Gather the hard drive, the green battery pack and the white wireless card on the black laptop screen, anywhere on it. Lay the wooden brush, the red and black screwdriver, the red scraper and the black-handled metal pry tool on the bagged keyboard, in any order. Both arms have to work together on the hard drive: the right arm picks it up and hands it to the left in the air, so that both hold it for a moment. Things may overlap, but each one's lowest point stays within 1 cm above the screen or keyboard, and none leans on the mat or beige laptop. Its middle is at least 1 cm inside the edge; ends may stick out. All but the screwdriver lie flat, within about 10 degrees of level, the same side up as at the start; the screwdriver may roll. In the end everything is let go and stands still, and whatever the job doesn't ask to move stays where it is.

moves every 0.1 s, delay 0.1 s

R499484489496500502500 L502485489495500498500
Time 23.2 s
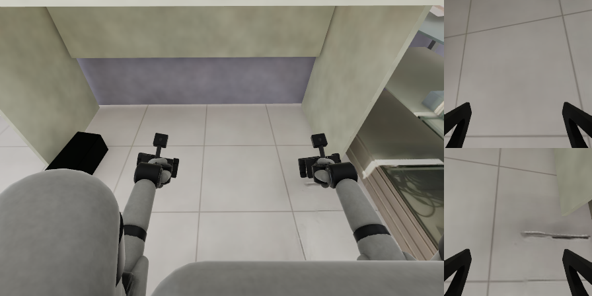C546 R590656384512567573598480502089e580602266 L446655383486566574598522499089e458602266

R497469478491501504500 L506468480491499495500
R497460475490501506500 L507458477491499494500
R497463474490501506500 L506462475490499493500
R496466471489501507500 L507463475490499492500
R495466471489502507500 L507465474490498492500
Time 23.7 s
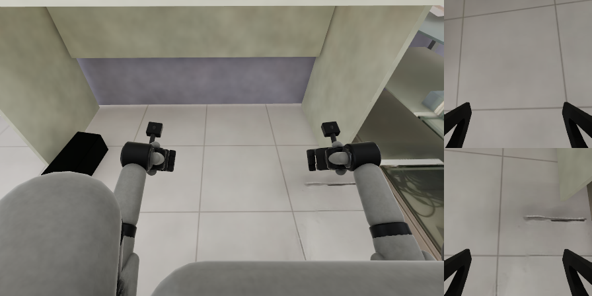C546 R589639373508578562599488502089e584602264 L448639373490578562599514499089e455602264

R496463473491502507500 L508462475491498491500
R494461476492502508500 L509461476492498490500
R495454489498499506500 L507452490499501493500
R501467493496500501500e511473504 L499463495498500499500e488473504
R506462499500499499500 L494458500501501501500
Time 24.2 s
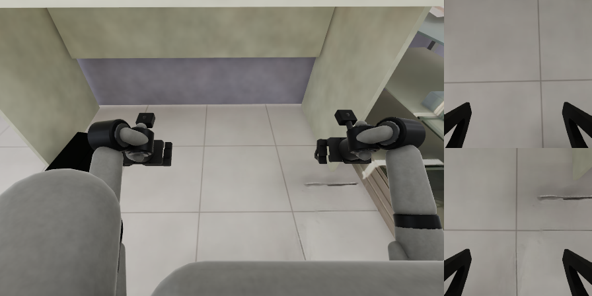C546 R589619363501585553600499500089e588597265 L450621362499586552600501501089e451597265

R498473498497501500500 L503469500498500500500
R498464499501498500500 L502459501502502500500
R498472499499500500500 L502469500500500500500
R496483498496501500500 L503480499497499500500
R498473498498500500500 L502469500500500499500
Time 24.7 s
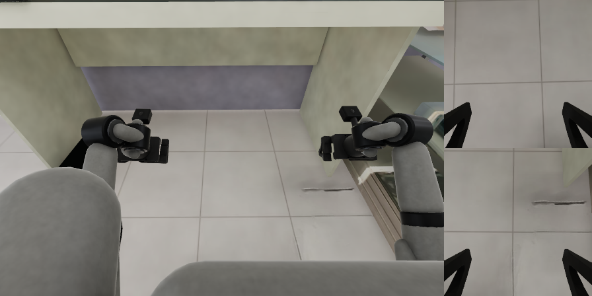C546 R584621362501585553600499499089e584598264 L445623362499586551600501500089e444598265

R497474498498500500500 L505470500499500499500
R498462499501498500500 L502458502502502500500
R499472498497501500500 L503470500498500500500
R500463499501499500500 L502460501502502500500
R499471498497502499500 L503467500498499500500
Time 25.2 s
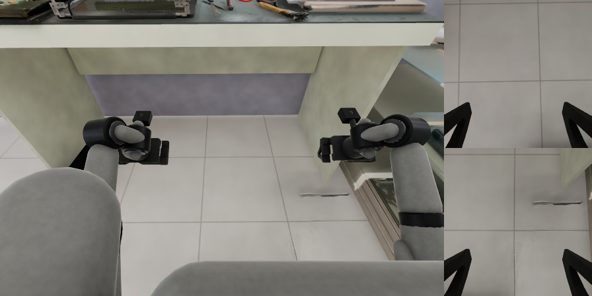C546 R585621363499585553600500501089e587599266 L447623361499586552600501501089e448599264

R500462500501499500500 L502459501502502499500
R499472499498500500500 L502469500499500499500
R498484497495502499500 L502479499497498500500
R500471499499500500500 L502468500500500500500
R496474498497500501500 L504470500499500500500
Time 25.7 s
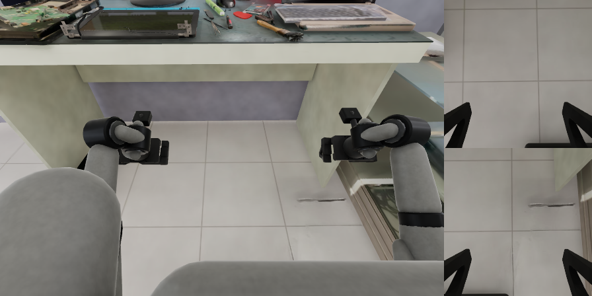C545 R587623363500585553600500500089e588599266 L449625362500586551600500501089e449599266

R499462499501498500500 L501459501502502500500
R499471498497501499500 L502469499498499500500
R499462500501499500500 L501459501502502500500
R499472499499500500500 L503469501500501499500
R498483498496502499500 L502480500497499500500
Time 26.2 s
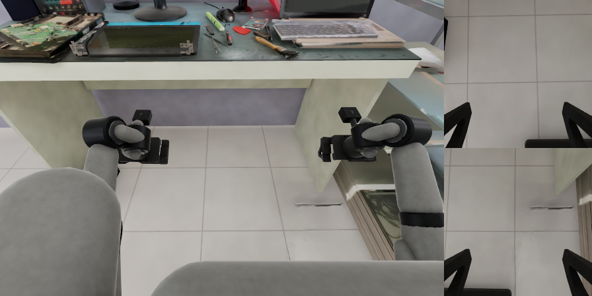C546 R585621361499584554600501501089e585599264 L447623361500585553600501499089e446599264

R499472499499500500500 L502469500500500499500
R496475498497500501500 L504469501499500500500
R499462499501498500500 L501457502502502500500
R500471498497501499500 L503469500498500500500
R499462499501499500500 L500458501502501500500
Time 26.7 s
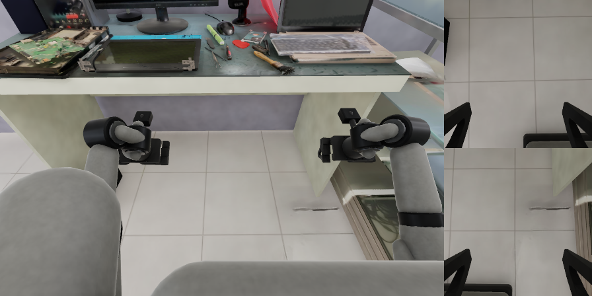C546 R584619363500585553600500500089e585596266 L446621363501586552600500499089e445597266

R498471498497501500500 L503467500498499500500
R499463499500498500500 L501459501502501500500
R500473499498500499500 L501469500499500500500
R499483498496502499500 L502480499497498501500
R499470500499501500500 L501469500500500500500
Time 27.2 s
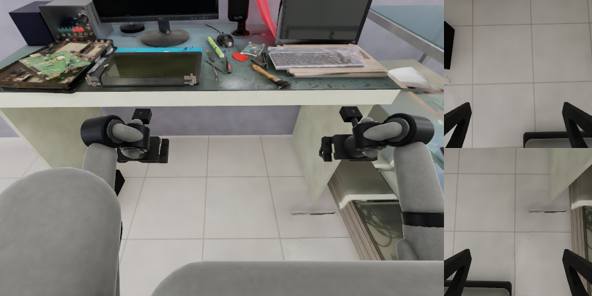C546 R584620363501585553600499499089e584597265 L444622362499586552600501500089e444598266

R496474498497501500500 L505469500498500499500
R498463499500498500500 L501458501502502500500
R499471498497501500500 L502469499498499500500
R500462499501499500500 L501459501502501500500
R499471499499500500500 L502469500499500500500
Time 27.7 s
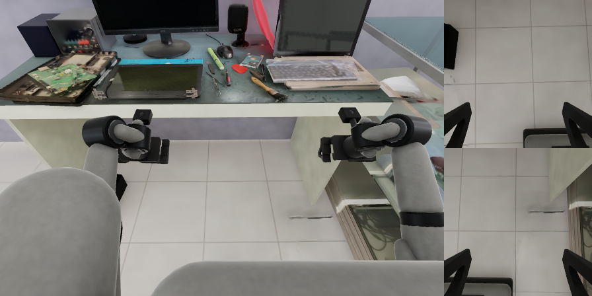C546 R583621364498584553600501502089e585599267 L445623362500585552600500501089e445599265

R498483498496502499500 L502480499497498501500
R500473499498500499500 L502469500499500500500
R496474498497500500500 L504470500498500499500
R499462499501499500500 L500458501502502500500
R499470498498501500500 L501468499498499500500
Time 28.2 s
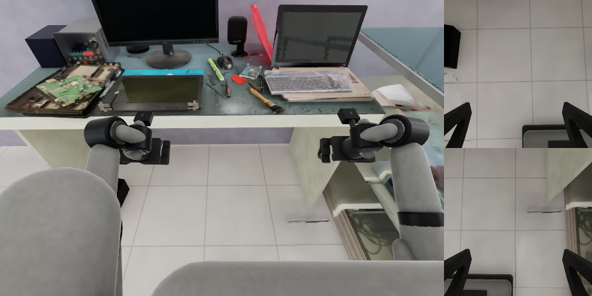C546 R584616364500585553600500501089e585593267 L446618363500586551600500500089e446594267

R499462499501499500500 L500459501502501500500
R499472498497501499500 L503468500498499500500
R499463499500499500500 L500459501502501500500
R499472499498500500500 L502469500499500500500
R498483498496502499500 L502480499496498501500
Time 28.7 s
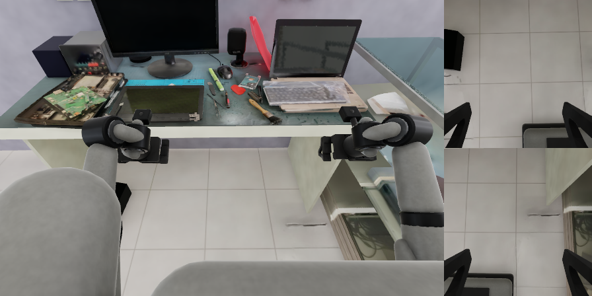C546 R585619363499584554600501501089e585597265 L447621363501585553600500498089e445598266

R500471499499500499500 L502469500499500500500
R496474498497500501500 L504469500498500499500
R499463499500499500500 L500457501502502500500
R499472498497501499500 L502467499498499500500
R500462499501499500500 L500458501502501500500
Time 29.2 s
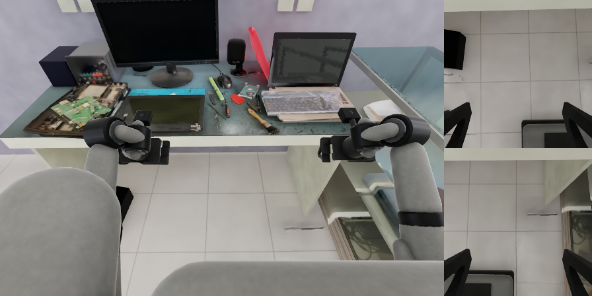C545 R584619362500585553600500500089e584597265 L446620362501585552600500499089e444597265

R500471498499500500500 L502469500500500500500
R498483498496502499500 L501480499497498501500
R496493494494494499500 L505489496495507501500
R490496490494484500500 L510491493495516500500
R495495490495480499500 L505491492497520501500
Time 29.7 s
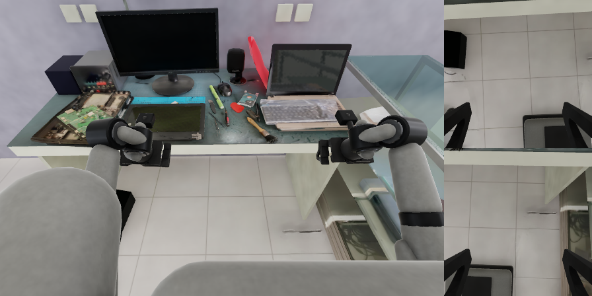C546 R583622362495587549600501510089e591593266 L449624362505588547599500489089e441593267

R497495491496480498500 L505491493498520501500
R494494491496479498500e542458498 L506491492497521502500e458458498
R496494490497480497500e539452499 L506491493497520502500
R497495491497481496500 L505491494498520503500
R497495490496480496500 L504491494498520503500e469443504
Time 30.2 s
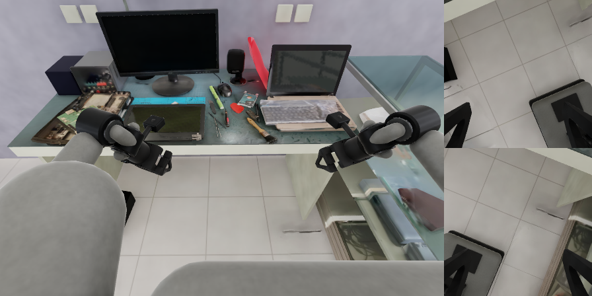C546 R579622357481590538590500544089e611574264 L453623357520591536589498455089e421575266

R497494491497480496500 L504490494499520503500e476443505
R499492492498481496500 L502489495499520504500
R497493492498481497500 L503491494499520504500
R496494492498480497500 L505491494498520503500
R496494492498480496500 L505491494499520503500
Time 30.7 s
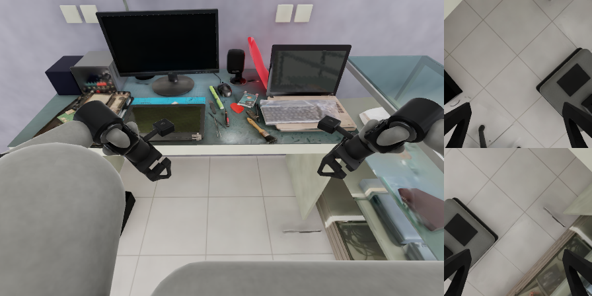C546 R576620352473593525568500573089e619554266 L456622352527593523567499426089e412554268

R495494492498481496500 L507490494499520503500
R495493492498481496500 L507491493499520503500
R494494491498480496500 L509491493499520503500
R494494492499480496500 L508492493499520503500
R494495492499481497500 L509493492499520503500
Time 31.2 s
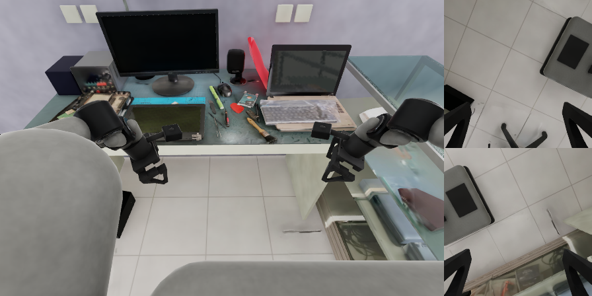C546 R573618348473595512537499593089e620544266 L459620348528595511537499407089e411545268

R494495491499481497500 L508493492500520503500
R494496490499481496500e499485501 L509493492500521503500
R494496490499480496500e499486501 L508493492500521503500
R496494494500481496500 L509493492500520503500
R500495496501482495500 L509493491500520504500e501488502
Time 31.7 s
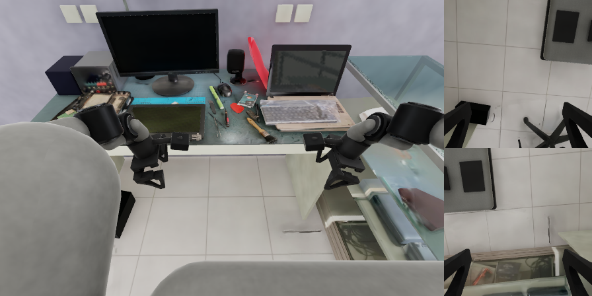C546 R569616343476597501502499600089e620540266 L462618344524597501502500400089e411541268

R498496493500481496500 L509494491500521504500e501488502
R495498489500481496500 L507492494501520503500
R496497491501481496500 L505492496502519503500
R494497490501481496500 L507495491501520503500
R494497490501481496500 L507496490501520504500
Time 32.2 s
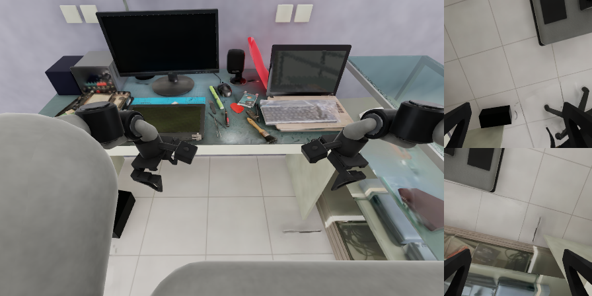C546 R567615340483598496471498596089e620538266 L465617340518598495470500404089e411538268

R493497490501480497500 L508494491502521504500
R494496491501481497500 L509494491502521503500
R494496491501481496500e498492502 L508494491502520503500
R494496491502480497500e498491503 L507494491502520503500
R495495495503481497500 L508494491502521503500
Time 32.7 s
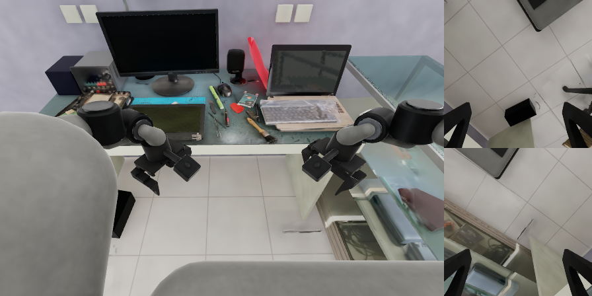C546 R563614333491599493435500576089e620536266 L468615335509599493436500423089e411536268

R497495496503482497500 L508494491502520503500
R494497493503481497500 L508495491503520502500e502490502
R493496493503481498500 L509494491503521502500e502489503
R494497495502489499500 L505493499503512501500
R495497496502490499500 L504493501503510501500
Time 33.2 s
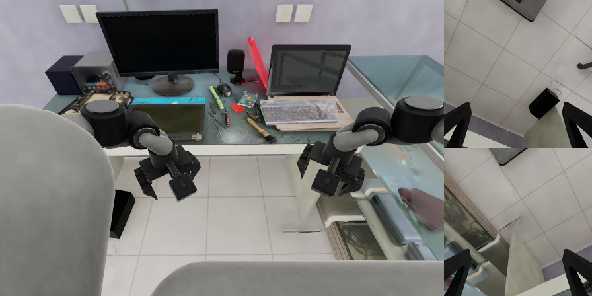C546 R561612330497600496415499553089e620534267 L471613330503600494415500447089e412534268

R495497496502488499500e498492503 L505496496502513501500
R494497495502487499500e497492503 L507496496503513500500
R496496499503488499500 L507495497503513500500
R497496500503488499500 L508495495503514500500
R494497497503488500500 L507495496503514501500
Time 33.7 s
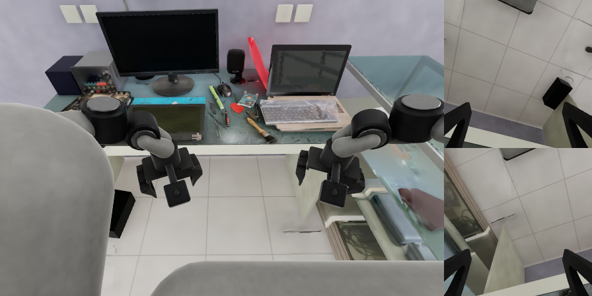C546 R560612327501600498406501533089e619533267 L471613328500600497406499467089e412534269

R495497499502493501500 L507495498502508500500e502493503
R496498500 L505496500501503499500e502493503
R498498502 L503495504
R498498502 L501496504
R499499502 L502496502
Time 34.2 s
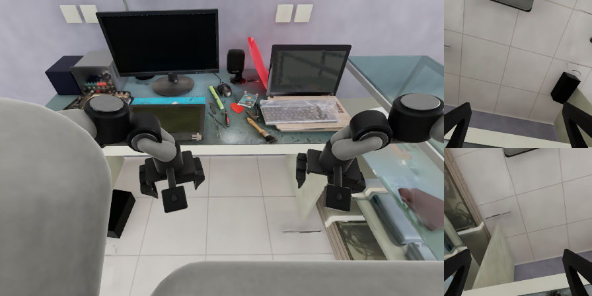C546 R559612326500600499404501527089e619533267 L473613326500600498404500473089e412533269

R499499502 L502497502
R498499501 L502497502
L502498501
L501498501
hold
